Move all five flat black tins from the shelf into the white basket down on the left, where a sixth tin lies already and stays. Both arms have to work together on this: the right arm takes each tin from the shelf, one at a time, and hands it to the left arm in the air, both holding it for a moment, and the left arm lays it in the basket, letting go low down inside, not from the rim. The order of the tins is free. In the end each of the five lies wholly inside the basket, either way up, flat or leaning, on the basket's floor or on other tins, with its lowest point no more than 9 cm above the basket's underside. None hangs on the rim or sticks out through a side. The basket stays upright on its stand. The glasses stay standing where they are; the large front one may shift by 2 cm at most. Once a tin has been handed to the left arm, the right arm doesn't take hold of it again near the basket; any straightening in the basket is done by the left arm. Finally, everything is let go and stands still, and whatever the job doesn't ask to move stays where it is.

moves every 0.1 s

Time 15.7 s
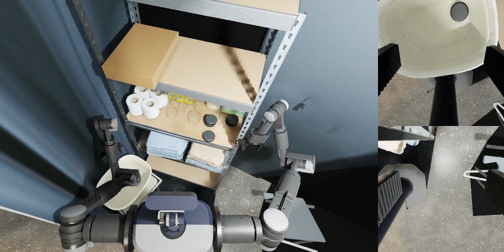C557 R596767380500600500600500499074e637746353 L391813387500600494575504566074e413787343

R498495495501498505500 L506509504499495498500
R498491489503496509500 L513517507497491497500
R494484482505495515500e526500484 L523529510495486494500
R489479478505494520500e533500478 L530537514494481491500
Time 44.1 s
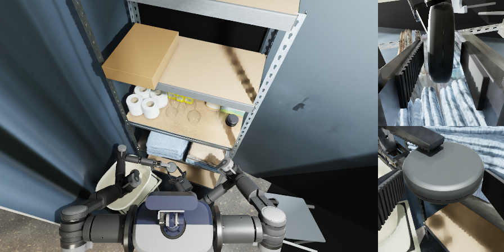C557 R481854383447523582585504553070e578782348 L479853387598517488485597517035e415798330

L523503495500500500492
L512501497500500500488
L504500499500501499488
L501500500500500499488
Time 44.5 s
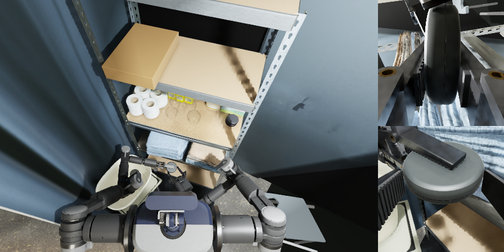C557 R481854383447523582585504553069e578782348 L484853386598517488486597517020e418798329

L499501500500500500489
L500500500500500500494
L500500500500500500494
L500500500500500500494
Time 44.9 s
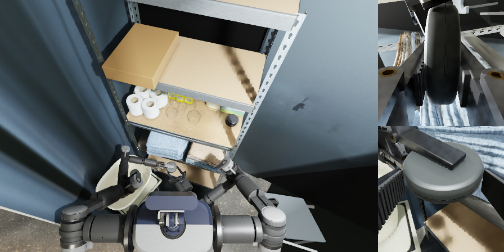C557 R481854383447523582585504553069e578782348 L483853386598517488486597517020e418798329

L500500500500500500504
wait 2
R502501496500500500514
R504502493500500500507
R510499488498499498506e519505499 L491500504500501502500
R515497483495499496500e526501502 L483499508501501503500
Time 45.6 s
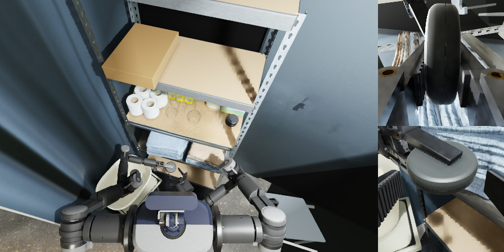C557 R484853379447526581584503554073e581780349 L481854387598518488484597517020e417798330

R523482493490501489500 L470502510504502510500
R523467501487500482500 L462505509506503516500
R520448513489504481500 L457509507508503519500
R520441519492508481500e494443525 L454512505508504521500
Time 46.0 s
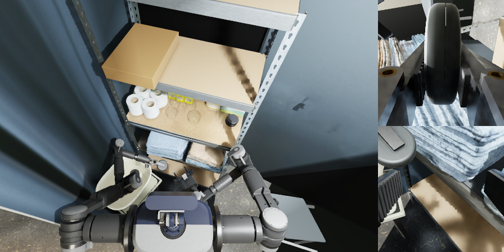C557 R495842379462553576585488551073e586763359 L464857390589542486462589527020e416798330

R517437520495511484500e488455516 L453514502508504521500
R518438521498514487500 L453515500508504521500
R519439518499515490500 L453518498508503522500
R521439517500515492500 L454518497508503522500
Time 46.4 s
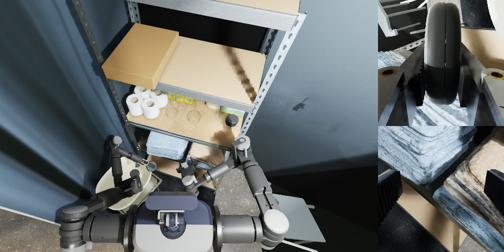C557 R506818387491561579590472532073e580747363 L444864390570570488438569538020e416801327

R525441517502514495500 L455519495507503521500
R527442517504514497500 L455521495507503521500
R532445518505515498500 L455523494507503522500
R534447519505515500500 L456524493507503522500e487520472
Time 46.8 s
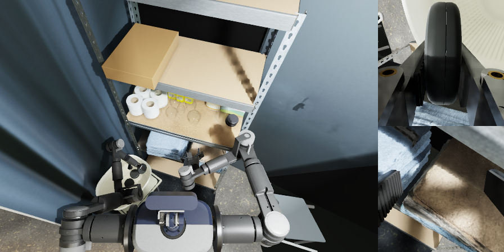C557 R518795394511557581593466512073e578736365 L425872388544590494422542547020e415807319

R538451522507515502500 L457525493508504521500e484521468
R542454524508515503500 L455528491508504522500
R546460525508515504500 L458529490508504521500
R548463527509516506500e528475501 L460530490508505521500
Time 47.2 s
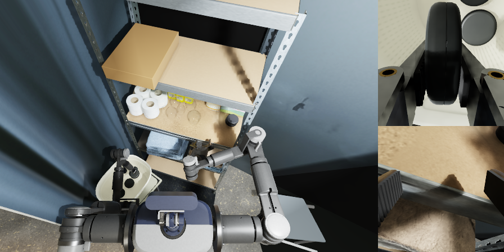C557 R535777403526549583595471487073e586727366 L407883386513599504417509555020e410814305

R550469530510516507500e532477500 L461532489508505521500
R552473532510515507500 L464534488508506521500e484515457
R554480534510515508500 L468538488507506520500e484513458
R556485535510515509500 L469542488507507520500
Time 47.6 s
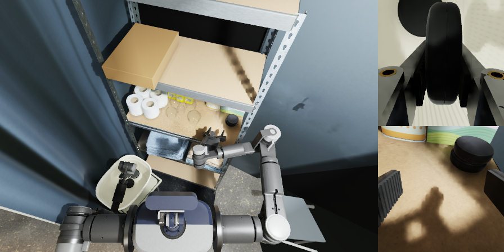C557 R556767417539541583592486464073e600721366 L391896385483597518424476560020e405820290

R554492535509513509500 L482544490504505513508
R551497534508512509500e537495493 L492545491501502506500
R539506528505509506500e526496494 L497534496
R527510523503505502500 L498524497e510499501
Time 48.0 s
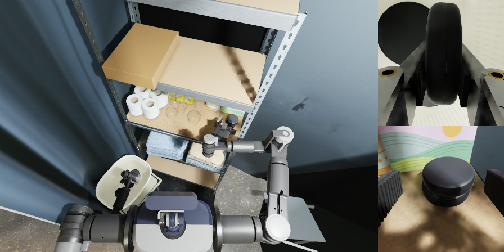C557 R572767430546538581587500451073e613720363 L387912382475594522428467561020e403821284

R513508512 L499512498e511499501
R505504503 L503504498
R501501500
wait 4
R502505502 L500500500500501500514
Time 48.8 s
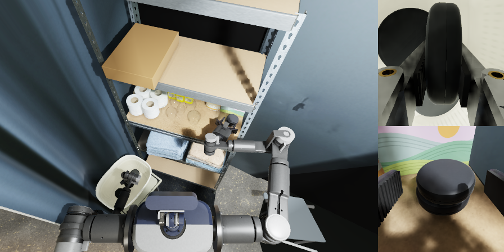C557 R575768432546537580586501450073e614721363 L387914382475595521428467562021e406821284

R505511505 L500501500500500500514
R506515506 L500502499500500501529
R507516506 L503502498500500500522
R507513507e503498499 L506503495500500500537
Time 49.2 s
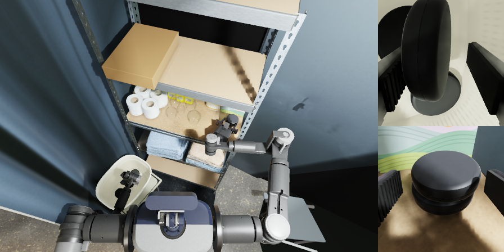C557 R577774435546537580586501450073e616724363 L388914382475594522428467561052e406821283

R507510508e503495499 L507504494500500500527e511499495
R507503509 L510504491500500500518e513499493
R506501508 L512503490499500500506
R505500506 L511500491
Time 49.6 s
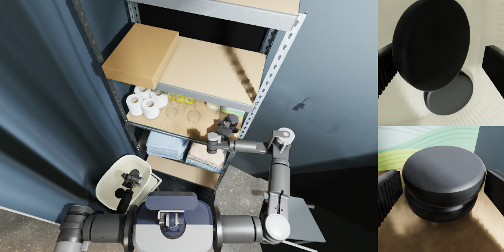C557 R579777438546538580586501450073e617723362 L391916379474594521429467562073e410821281

R504500506 L509495493
R503500504499500500494 L505486495
R502499502499500500494e500492500 L502480498
R501499501500500500494e499493500 L501487500
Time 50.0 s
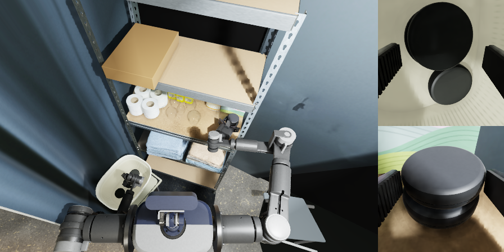C557 R581776440547538580586500449072e618722362 L393910378474594521429467562073e412820279

R501499501500500500504 L501496500
hold
hold
hold
R496490495 L502490500500500499500
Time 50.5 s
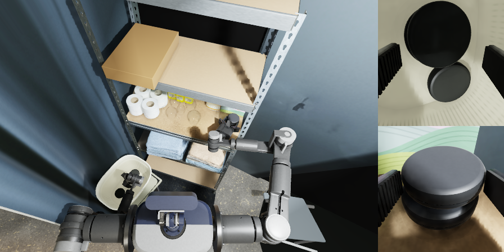C557 R581776439547538579586500449072e617721362 L393908377475594521429467562073e412820279

R493480490 L503480501499499498500
R478480478500498499500 L511473504495498493500
R465484467500497499500 L519470505492497489500e496497530
R452491462500494499500 L525466512492496487496e494495540
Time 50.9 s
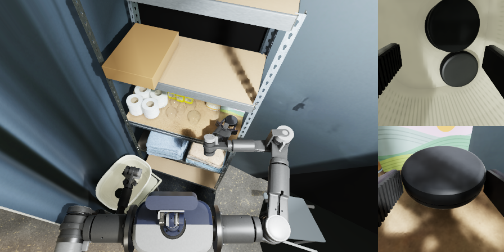C557 R572769429546538580587499450072e611717363 L400899376486598510423483562073e414819287

R446495461499493499500 L526467513491497486500
R444499460498493499500e451496506 L530468514491497485494
R443501460499492499500e448497504 L533470514491497485493
R443502461499491499500 L535471513491498485490e498485542
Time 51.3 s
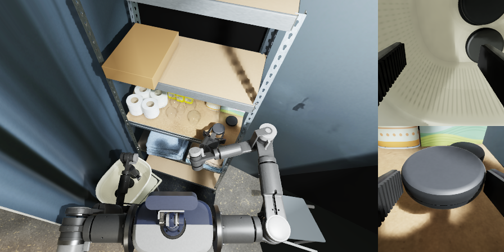C557 R551768412539539583591497459072e592717366 L414887379508600495420509559064e414814304

R443506461498491500500 L536472512491498485493e496484540
R444512462498490501500 L532473511491498486491
R444516463498489501500 L534472510491498485495
R445525467497487501500 L535472510492497484491
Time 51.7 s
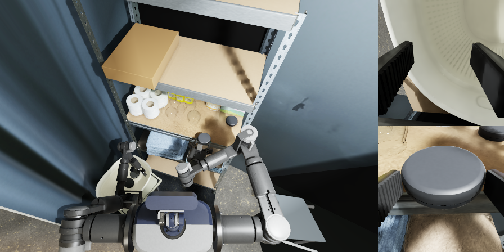C557 R529773397527541587596497472072e574722364 L428876382530594482423535554053e414807319

R447532471496486502500 L535472510492497484495
R453541478496485503500 L535473509491498484500
R457548484497485503500 L535472509491498484500
R464553490498485502500 L533473507492496483500
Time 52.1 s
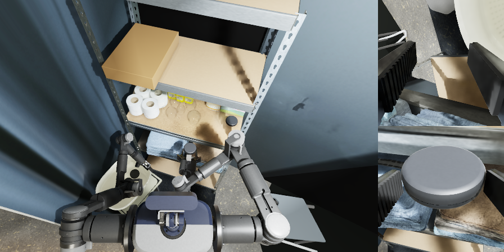C557 R509790389505545589600501494072e566732363 L444865385553580472433559544049e415799330

R467556493499484503500 L532474506492495482500
R473559495502483503500e509541498 L528476505492494481500
R477560495504483502500e513547496 L525477505493493480500
R480564494504484502500 L519482504493492479500
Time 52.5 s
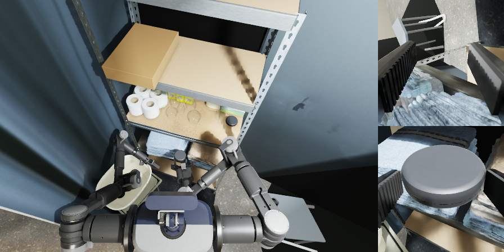C557 R495813387479541589598506520072e568747361 L456856386576558470451581531049e413795335

R481563495505485502500 L515486503494491479500
R481563494507485502500e514555485 L508490502495489480500
R481563493509485503500e519564479 L506494501495488480500
R486563492508488502500 L505498500495489483500
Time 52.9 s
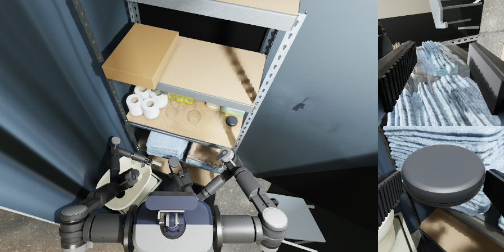C557 R485837386458528586591507542072e573767355 L461851387593530480473594520049e408796334

R487558492509489501500 L505499498496491485500
R488543494507491502500e514545475 L510501498498494490500
R492533494505493501500e519539477 L513503497498496494500
R502520498 L508501498499498497500
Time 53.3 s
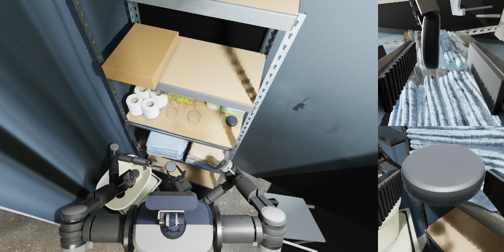C557 R480852384447518583584505553072e577783347 L465851387598517487485598515049e407799332

R503508499 L502501499
hold
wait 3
L511500498502500500494
L521501495503501499494
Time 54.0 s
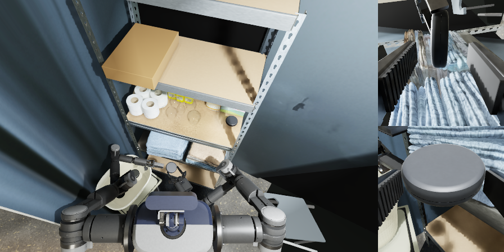C557 R481853384447518583584505553072e577784346 L468851387598517488485597517046e409799331

L529502494502501499488
L530503494501500500492
L528503495500500500488
L524503495500500499492
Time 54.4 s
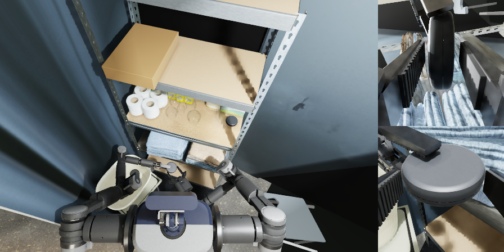C557 R481853384447518583584505553072e577784346 L479852385598517488486597518031e416800328

L513501497500501499488
L504501498500501500488
L500500500500500500488
L500500500500500500489
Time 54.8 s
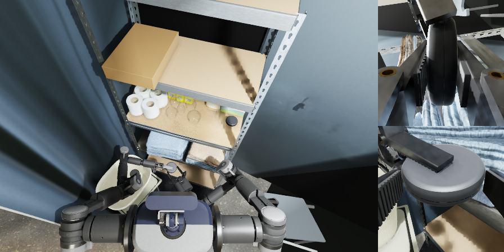C557 R481854384447518583584504554072e577784346 L481853383598516487486597518020e417800328

L500500500500500500494
L500500500500500500494
L500500500500500500494
L500500500500500500504
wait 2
R502501496500500500514
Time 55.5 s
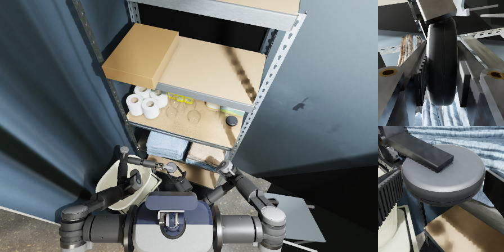C557 R481853384447518583584504553072e578784346 L482853384598516487487598518020e417800328

R504502493
R510499488498500497500 L490499505501500502500
R515495485496500494500e526500503 L480499509501500505500
R519476495492500488500e532477519 L467502508503502512500
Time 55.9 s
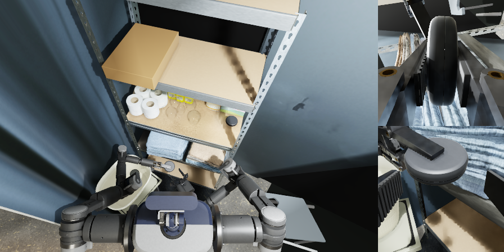C557 R485852378448526581585501553073e582781348 L476853386597522487481596519020e416800328

R525463507488502483500 L458505505505503519500
R520446518491504482500 L453508503507503523500
R518441521493507480500 L452511499507503524500
R517437522495510482500 L451512496507503525500
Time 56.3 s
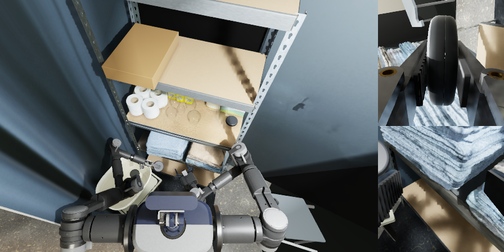C557 R497834384468552580587483546073e585761360 L455857386583555486451582530020e417801326

R515435521498512486500 L451513494506503525500
R518437519500513489500e483468507 L452515492506502524500
R520439517500514490500e485472505 L452517490506501524500
R525442516501514493500 L454521487507502524500
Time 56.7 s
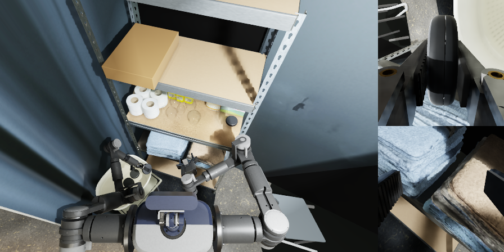C557 R507810391495556582591469527073e579746363 L434864383557582490426556538020e418806319

R527442516502514495500 L455524486507502524500
R532445517503514496500 L458528483507502524500
R534446517505514498500 L459530482507503524500
R539451519506514500500 L461532479507504523500
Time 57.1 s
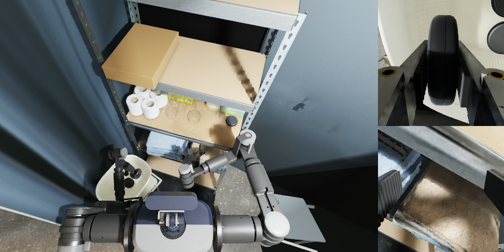C557 R520788398514552584593464506073e578735365 L415875377524597499414522545020e417813304

R542455521507514502500 L462534478507504523500
R548462524508516504500 L461535477507504523500
R551468526509516505500e527477502 L461535475506505522500e482515444
R554477528509516506500e533480501 L458532473506507520500e476513443
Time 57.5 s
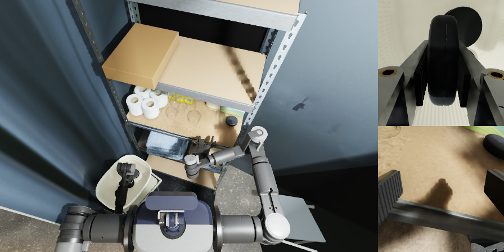C557 R540773407530544585594473481073e588727366 L398888370491599510415487552020e413819283

R556481531509515507500 L453529472507509519500
R557490532508515509500 L450526471507509516500
R558496533508515510500 L449525470506510512500
R555503532507513510500 L458532477503507508508
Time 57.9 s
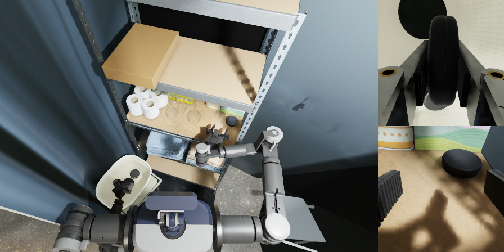C557 R562769421542538582591491459073e604725365 L379899361474594523428465560020e402821262

R552508532506512509500e538502493 L467539483501503505500e489497477
R539513527504508505500e526500494 L480533492e501498491
R527515522502504502500 L488525494
R513510511 L496512499
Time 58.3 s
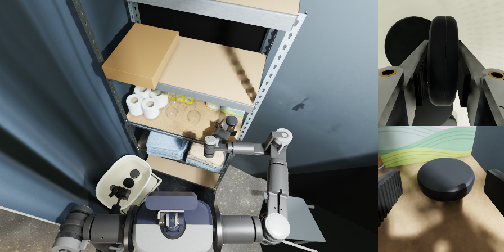C557 R575773432546538580586502450073e614726363 L372910358471593524430462561020e400820257

R506504502 L498504499
hold
hold
hold
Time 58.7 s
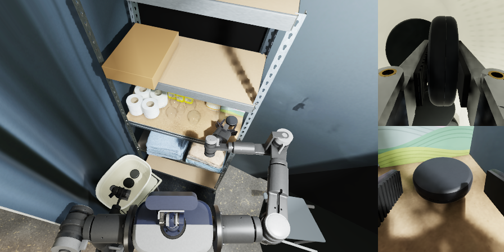C557 R576774432547538580586502449073e615727363 L371911358471593524430463561020e399820257

R502505503 L500500500500500500514
R504510506 L500501500500500500514
R505513507499500499500 L501501499500500500529
R505513508 L503501498500500500522
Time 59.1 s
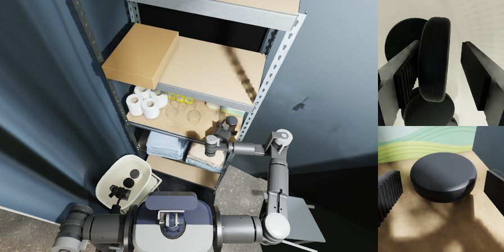C557 R577778435546538580586501450073e616728363 L371911358471593524430462561042e400820257

R505510509e500497500 L506503495500500500537e512499495
R506507508e500495500 L508504494500500500527e514498494
R506501508 L511505490500500499518
R505500507 L511504489500500499506
